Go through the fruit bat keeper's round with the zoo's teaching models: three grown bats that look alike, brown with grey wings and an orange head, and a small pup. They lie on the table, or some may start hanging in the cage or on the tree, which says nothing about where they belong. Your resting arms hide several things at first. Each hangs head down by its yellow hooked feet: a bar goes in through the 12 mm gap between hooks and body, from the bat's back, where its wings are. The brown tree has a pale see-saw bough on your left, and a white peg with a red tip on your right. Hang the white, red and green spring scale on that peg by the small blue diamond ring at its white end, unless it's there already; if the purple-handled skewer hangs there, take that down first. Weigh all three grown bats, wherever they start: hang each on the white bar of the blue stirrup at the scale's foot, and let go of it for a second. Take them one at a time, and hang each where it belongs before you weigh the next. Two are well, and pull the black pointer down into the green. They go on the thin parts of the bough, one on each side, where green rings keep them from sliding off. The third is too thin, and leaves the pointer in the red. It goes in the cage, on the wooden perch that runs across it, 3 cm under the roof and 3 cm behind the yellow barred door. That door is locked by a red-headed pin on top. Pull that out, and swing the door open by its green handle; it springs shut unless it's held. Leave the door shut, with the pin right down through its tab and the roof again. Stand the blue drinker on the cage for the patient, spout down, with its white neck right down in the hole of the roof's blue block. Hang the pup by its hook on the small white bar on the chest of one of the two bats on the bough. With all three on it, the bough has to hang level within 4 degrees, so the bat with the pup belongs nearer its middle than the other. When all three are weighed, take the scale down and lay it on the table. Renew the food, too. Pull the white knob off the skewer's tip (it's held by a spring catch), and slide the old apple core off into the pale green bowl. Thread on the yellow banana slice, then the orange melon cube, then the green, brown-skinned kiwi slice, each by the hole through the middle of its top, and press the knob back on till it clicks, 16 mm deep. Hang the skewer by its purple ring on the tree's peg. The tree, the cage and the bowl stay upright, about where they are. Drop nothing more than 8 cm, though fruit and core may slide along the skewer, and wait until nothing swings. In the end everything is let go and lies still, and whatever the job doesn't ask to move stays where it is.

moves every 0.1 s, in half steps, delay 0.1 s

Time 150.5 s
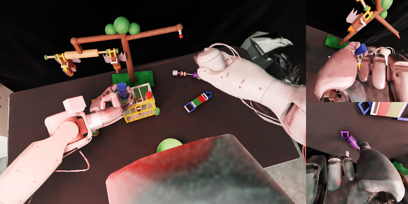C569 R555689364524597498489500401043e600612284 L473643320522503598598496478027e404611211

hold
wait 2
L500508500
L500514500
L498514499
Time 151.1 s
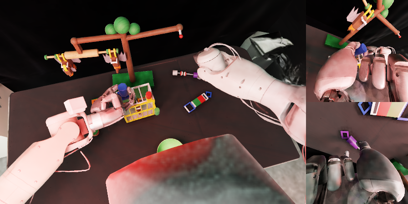C569 R555689364524597498489500401043e600612284 L473644320522503598598496478027e404611211

L498512499
L499508502
hold
hold
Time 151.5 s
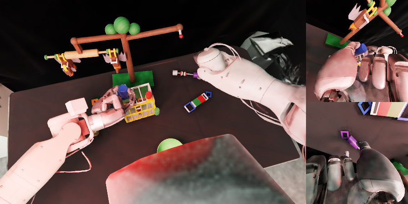C569 R555689364524597498489500401043e600612284 L473646320522503598598496478027e404612211

hold
L498500499500498500523
L498500499500498500523
L500500500500500500517
hold
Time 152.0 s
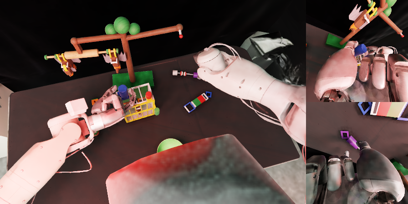C569 R555689364524597498489500401043e600612284 L473646320521503598598496479043e404612211

hold
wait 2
L497496487
L493490473
L489488464
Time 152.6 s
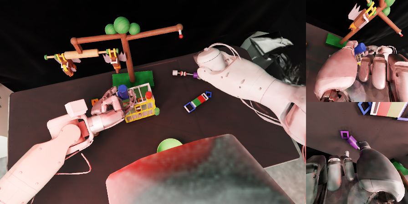C569 R555689364524597498489500401043e600612284 L473645317522503598598496478043e403611209

L489488459
L490490468
L492494477
L497496489
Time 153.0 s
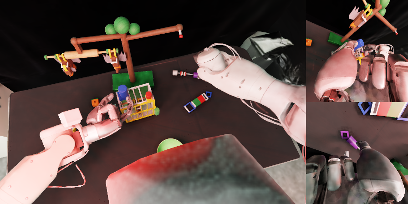C569 R555689364524597498489500401043e600612284 L471643310522503598598496478043e401608203

hold
hold
hold
R500518500
R499534498
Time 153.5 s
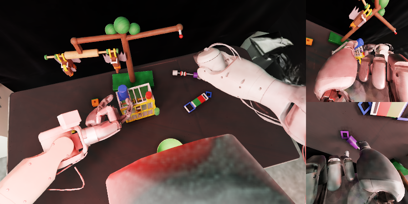C569 R555690364524597498489501401043e600613284 L471642310521503598598496479043e401607202

R497538495501500498500
R499534498
R500530500
R498524499
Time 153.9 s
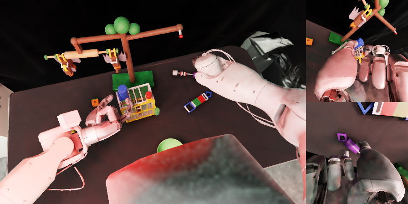C569 R555697364525597498489501401043e597616284 L471642310521503598598496479043e401607202

R498512499500500500460
R501504498500500500460
R501502498500500500480
R500502500500500500481
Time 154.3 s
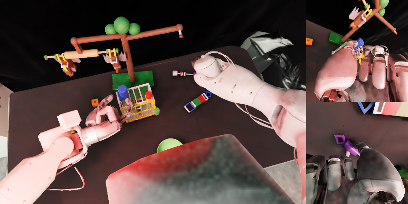C569 R555699363525597498489501401022e596616284 L471642310521503598598496479043e401607202

R500500500500500500481
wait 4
R502480501 L501498498511506513500
R502458501 L502496494523510527500
R497448497497498503490 L505492491539520546500
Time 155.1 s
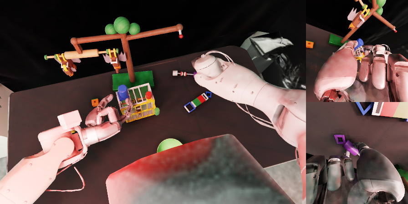C569 R554693363525597498489500401022e599614283 L471642309528494596595515473043e401606202

R493452490495494505490 L507490490552528560500
R475460456486484521490 L508488488558530566500
R459464424476476539490 L508488486561534569500
R458468405470478546490 L508488486564536568500
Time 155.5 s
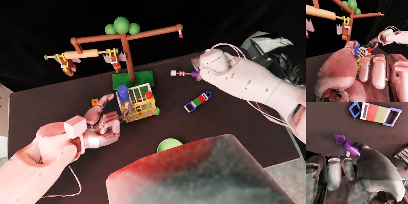C569 R549686353510599489502489401022e607611280 L473640307554477581571565471043e400604202

R453470395469480550490 L508490486564538568500
R451470393469484550490 L507490483564542566500
R454468391469484550490 L507490483564544566500
R456464390470484548490 L505492483565544564500
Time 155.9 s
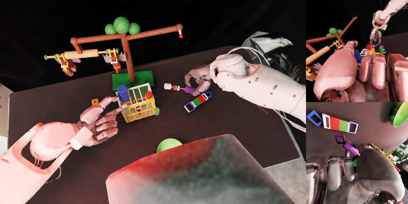C569 R537679330476590465524470407022e619608273 L475637303586481547522598499043e399600203

R459462389468486547490 L505490481566548562500
R456464390469488545490 L505492481562550559500
R456464392468488541490 L505492481563552557500
R448472392467488534490 L504492480563556555500e498470514
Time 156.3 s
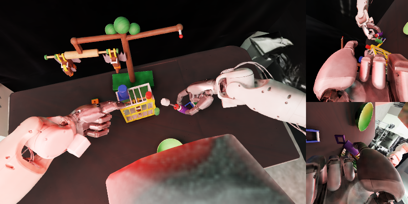C569 R528671305454567441544460420022e624609267 L476635299599512507486587547043e399596205

R441480392467488528490 L502492478559560554500e499468516
R428486396466490526490 L498490477558564554500
R420488402466492524490 L499492475556568551500
R406488413469496522490 L497492472548572549500
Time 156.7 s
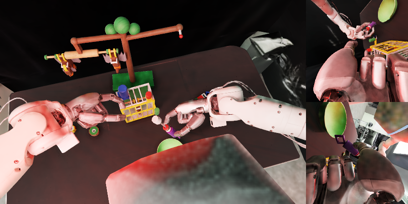C569 R513668283448540424558452435022e621615267 L476634293580555476491550586043e399591208

R396488427471500523490 L494492469545576548500
R403490447476500520490 L491492473535568539500
R412492467481500515490 L491492474524560534500
R434492483490500512490 L495494482514542523500
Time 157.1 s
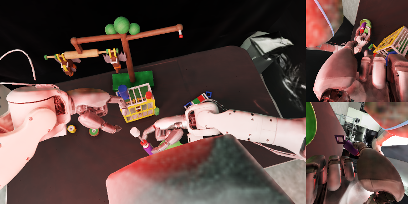C569 R493666272443518419565449443022e612624270 L474633287541583462528528592043e400588213

R457494492496500507490 L497494489507526512500
R480496498 L497498495504512507500
R494498498
hold
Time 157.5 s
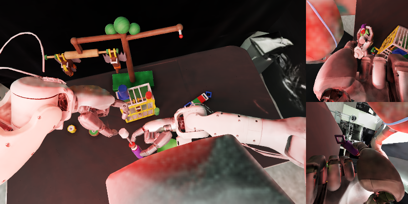C569 R487665271443515419567450444022e607628271 L474632285532586461537527589043e400587214

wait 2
L502516492496484505500
L507528483493468509500
L507530481493468509500
L507530483494474507500
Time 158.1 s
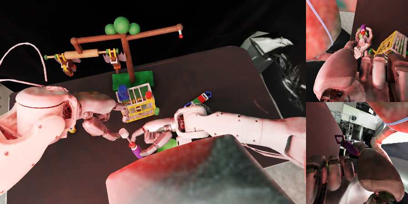C569 R487666271443515419567450444022e607628271 L475636283534587464519532593043e400588212

L508526488497486503500
L508522492
L505510495
hold
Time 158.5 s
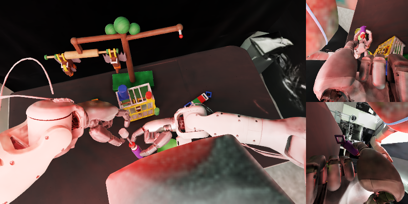C569 R487665271443514419567450444022e607628271 L477641281535587464513533593043e399589211

L500500500500500500460
L500500500500500500460
L500500500500500500483
L500500500500500500484
